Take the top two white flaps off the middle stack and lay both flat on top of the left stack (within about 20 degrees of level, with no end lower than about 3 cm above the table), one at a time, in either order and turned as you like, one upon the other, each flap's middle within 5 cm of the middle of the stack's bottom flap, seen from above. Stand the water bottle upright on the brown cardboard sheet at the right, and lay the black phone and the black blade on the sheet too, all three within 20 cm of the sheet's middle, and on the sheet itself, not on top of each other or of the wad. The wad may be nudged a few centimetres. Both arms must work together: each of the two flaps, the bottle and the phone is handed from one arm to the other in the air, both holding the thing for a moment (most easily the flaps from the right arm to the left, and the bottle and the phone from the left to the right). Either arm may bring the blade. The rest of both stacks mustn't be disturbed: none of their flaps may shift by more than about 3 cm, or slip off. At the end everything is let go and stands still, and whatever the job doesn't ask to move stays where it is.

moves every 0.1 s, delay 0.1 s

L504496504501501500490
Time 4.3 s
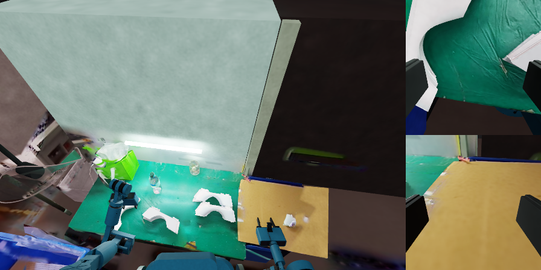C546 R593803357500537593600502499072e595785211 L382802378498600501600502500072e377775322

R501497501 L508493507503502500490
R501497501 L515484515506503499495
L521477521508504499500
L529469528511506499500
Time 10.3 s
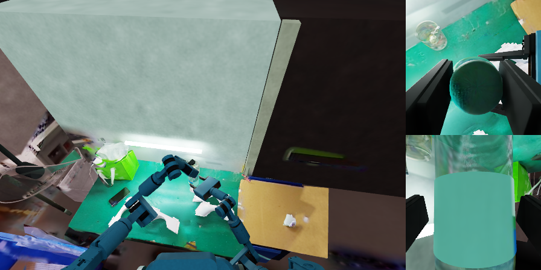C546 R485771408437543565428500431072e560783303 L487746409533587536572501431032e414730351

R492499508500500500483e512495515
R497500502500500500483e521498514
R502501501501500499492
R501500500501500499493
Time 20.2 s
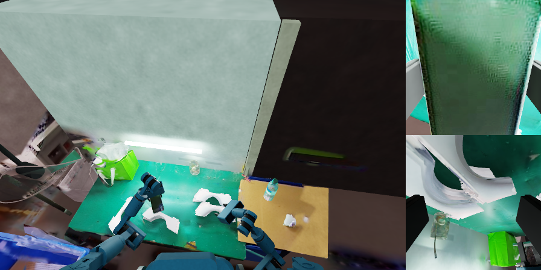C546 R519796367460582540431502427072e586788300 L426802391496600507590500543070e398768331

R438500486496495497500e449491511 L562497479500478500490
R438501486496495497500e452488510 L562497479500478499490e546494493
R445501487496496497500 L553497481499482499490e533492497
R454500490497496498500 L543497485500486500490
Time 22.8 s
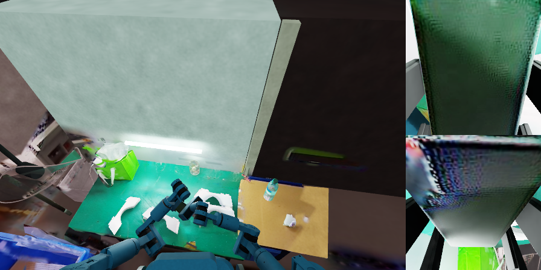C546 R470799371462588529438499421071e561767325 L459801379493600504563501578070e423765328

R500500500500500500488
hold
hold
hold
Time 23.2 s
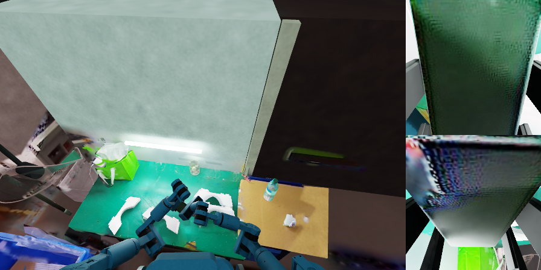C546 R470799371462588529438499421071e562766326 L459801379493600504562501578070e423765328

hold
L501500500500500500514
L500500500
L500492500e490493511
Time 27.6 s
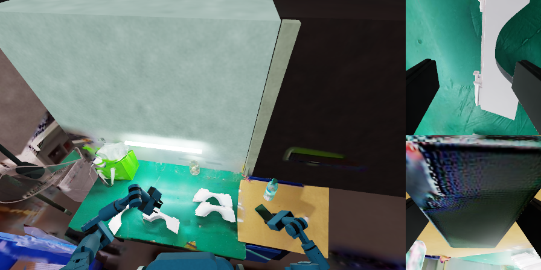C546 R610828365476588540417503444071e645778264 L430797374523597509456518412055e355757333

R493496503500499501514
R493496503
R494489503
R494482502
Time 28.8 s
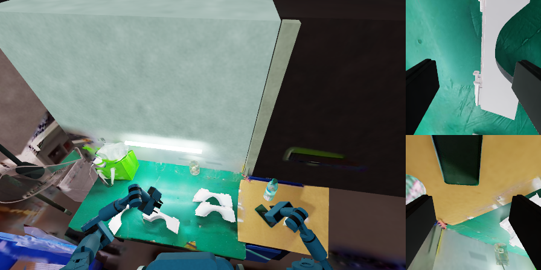C546 R595798369476587542418505443059e640777285 L430797374523597509456518412055e355757333

R424493513505495504500
R424493512505495503500e450516528
R424493508505495503500e445516524
R421492505505495504500
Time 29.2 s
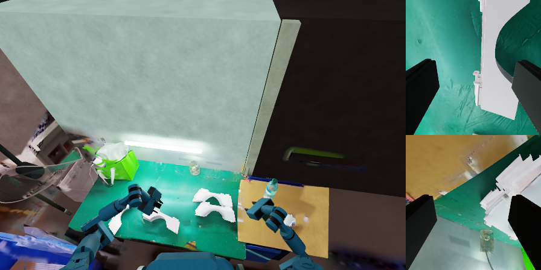C546 R565797374471583547421507439059e621784295 L430797374523597509456518412055e355757333

R423493502505496503500
R423493499504496502500
R423493495504495502500e441508507
R424493493504495503500e439508500
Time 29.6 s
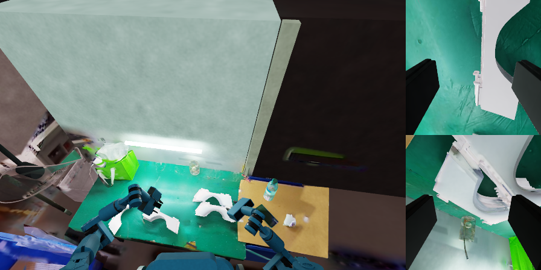C546 R536795375468580552423510437059e599788299 L430797374523597509456518412055e355757333

R424494489503496503500
R426493489504496503500
R425494490504496503500
R426495491504496502500e456494502
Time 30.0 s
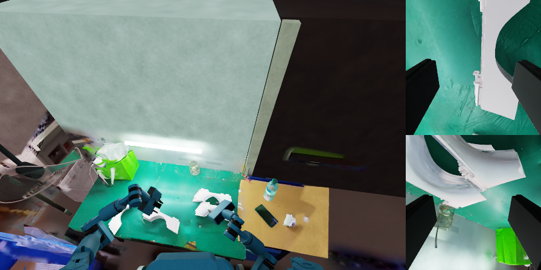C546 R508795371465577554425511435059e577789298 L430797374523597509456518412055e355757333

R426494491504495502500
R425494490503496502500
R426493490503496502500
R426493490504496502500e468482514
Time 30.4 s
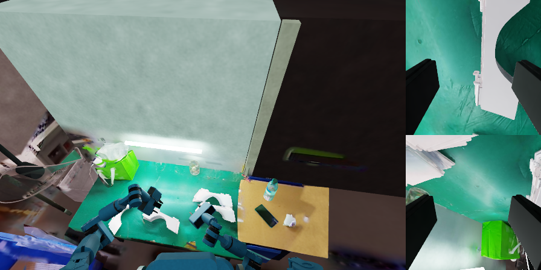C546 R475794367462573556427513433059e557784299 L430797374523597509456518412055e355757333

R427494491504496502500e469480516
R429495492504496502500
R433496492504497502500
R440498494504496501500e491441571
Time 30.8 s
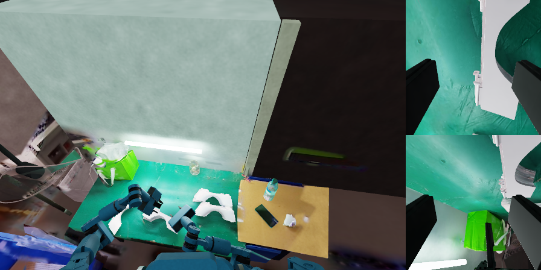C546 R450792364458570558428514432059e547774307 L430797374523597509456518412055e355757333

R459515504504497500500
R476531514503498498500
R487539509e498484514
R497537511
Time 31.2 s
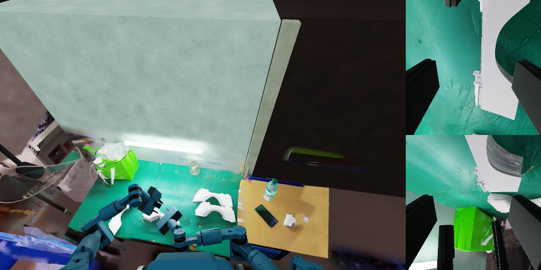C546 R436801368457568560430516431059e544761321 L430797374523597509456518412055e355757333

R500534503
R502526501
R502515500
R502507500
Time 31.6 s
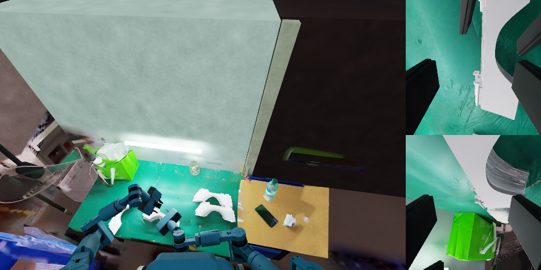C546 R435810368457568559431517430059e543762320 L430797374523597509456518412055e355757333

R502504501
R502504501
R502504500
R502503500
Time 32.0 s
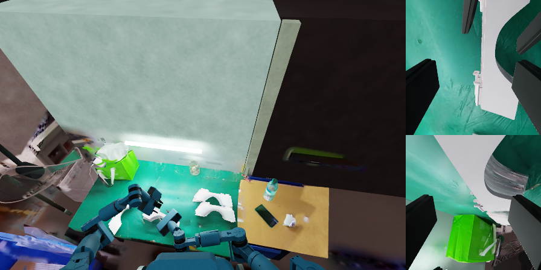C546 R436811368457568559430516430059e544762320 L430797374523597509456518412055e355757333

R501502501
hold
hold
hold
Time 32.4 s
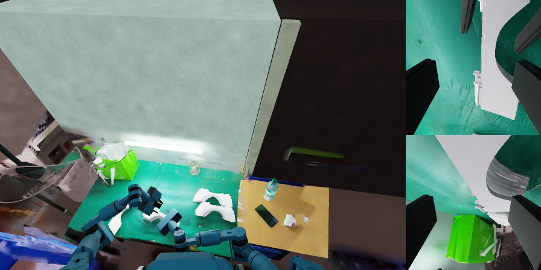C546 R436811368457568559430516430059e544763320 L430797374523597509456518412055e355757333

R503505499500501500500
R505509499501502500500
R505512499
R504513498500501499500
R502512499
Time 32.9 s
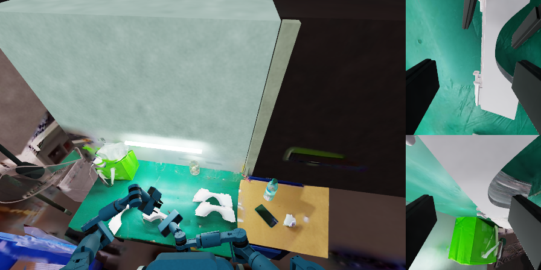C546 R438815368458568560429517432059e545764319 L430797374523597509456518412055e355757333

R500511500
R500506500500500500460e500497503
R501502500500500500460e500495506
R500499501500500500466
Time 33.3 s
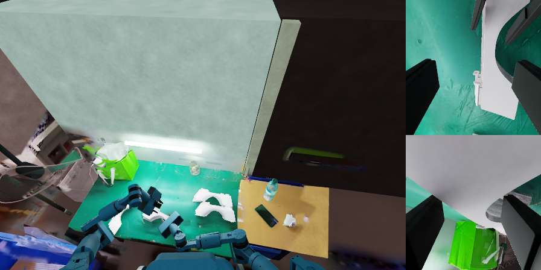C546 R438818367459568560429517432031e545764318 L430797374523597509456518412055e355757333

R500500501500500500482
R500500500500500500483
R500500500500500500483
R500493500500500500483
R500486500
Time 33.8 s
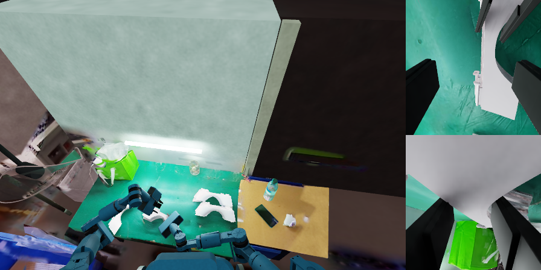C546 R438817367458568560429517432030e545763320 L430797374523597509456518412055e355757333

R501473504
R502464507
R502471509
R502481509
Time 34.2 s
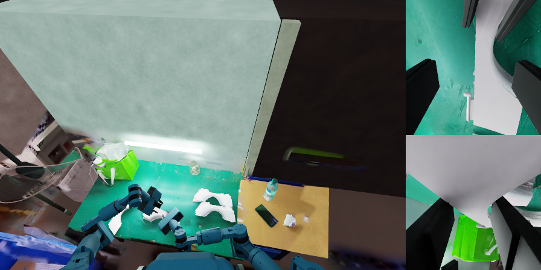C546 R439806370458568560428516432030e545760323 L430797374523597509456518412055e355757333

R501491505
R500497502
hold
hold
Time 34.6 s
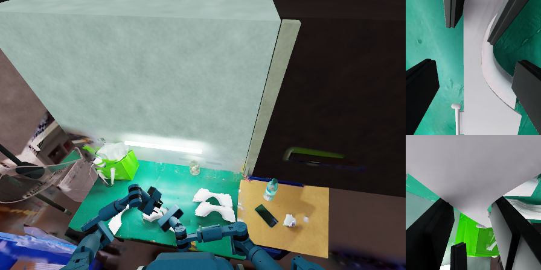C546 R439803371458568560429516432030e546758325 L430797374523597509456518412055e355757333

L499508502501501500500
L498516505502501501500
L499518503
L500517500
L499510500500500500460e505512493
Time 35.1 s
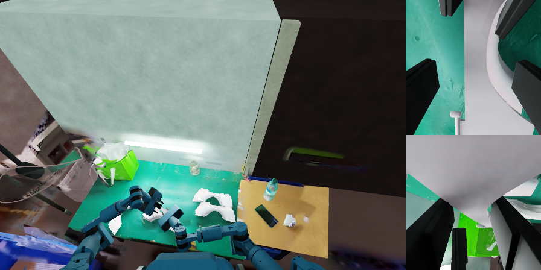C546 R439803371458568560429516432030e546758325 L429804375522597510455519413049e356760331

L499503500500500500460e506510495
L502501499500500499468
L501500499500500500483
L500500500500500500486
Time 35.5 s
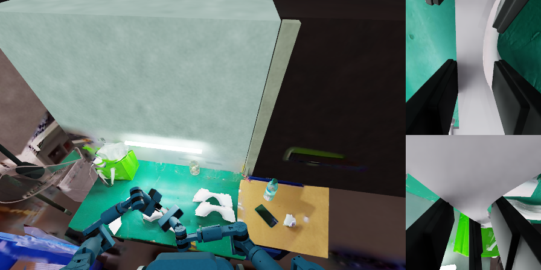C546 R439803371458568560429516432030e546758325 L429805375522597510456519412025e356762329

L500500500500500500486
L500500500500500500486
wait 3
R500500500500500500529
R500500500500500500529
R501495498500500500520
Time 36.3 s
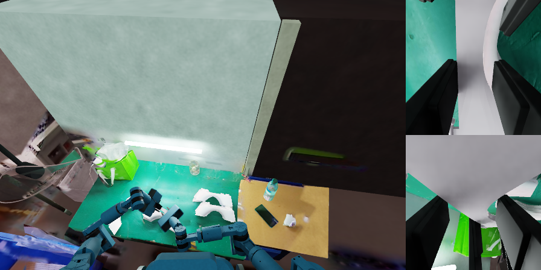C546 R439803371458568560429516432053e546758325 L429805375522597510456519413024e356762329

R503491496
R504483494
R505478492
R504481493 L494500501500496500490
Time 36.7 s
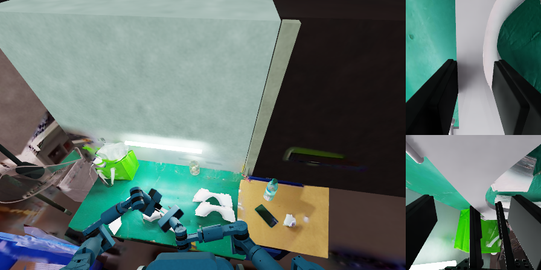C546 R440797368458568560429516432058e546757326 L429805375522597510456519413024e356762329

R503487495 L488500502500492500490e498506493
R502494498 L478500504500485500490e493508488
L468501507500478500490
R498506501 L457501511500471500490
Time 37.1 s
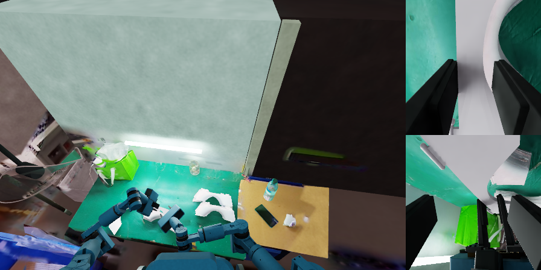C546 R441794367458568560429516432058e547756327 L421805377519597515476520405024e353765325

R496512501 L450501514500465499490
R495518501499499500500 L445502512500464499490
R493522502498498501500 L443502509500464500490
R495524502 L442503504500464500490
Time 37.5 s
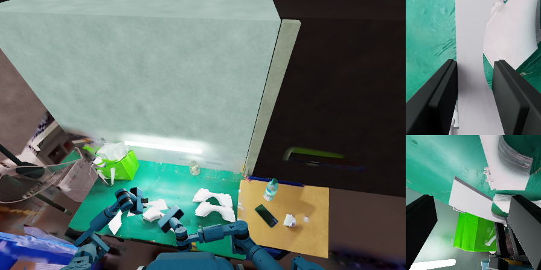C546 R439800368457568559430515430058e546758326 L398805383510597523529520406024e346768317

R497525502 L441504500500464499490
R498525501 L440505492500464499490
R499525500499499500500 L441505485500464500490
R499521499 L450506483500469500490
